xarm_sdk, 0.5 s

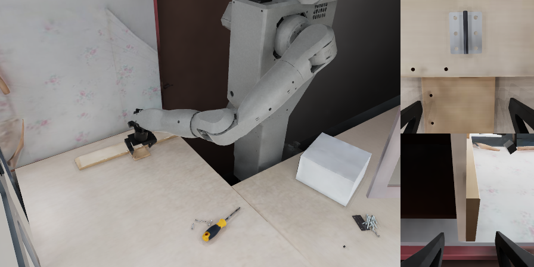R 171 -330 4, 95 -30 1, -1 1 100, 53. L 490 -278 27, -1 -30 -95, -100 3 0, 89. Camera 953 914 969, -46 -68 -56, -83 56 0
right.set_servo_cartesian([170.7, -330.4, 3.7, 89.2, 0.1, 72.3])
right.set_gripper_position(497)
left.set_servo_cartesian([490.4, -278.4, 26.8, 179.8, -17.5, -91.6])
left.set_gripper_position(842)

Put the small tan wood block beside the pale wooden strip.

right.set_servo_cartesian([170.9, -330.6, 3.9, 89.2, 0.1, 72.3])
right.set_gripper_position(508)
left.set_servo_cartesian([497.8, -244.6, 97.3, 180.4, -17.8, -91.6])
left.set_gripper_position(850)
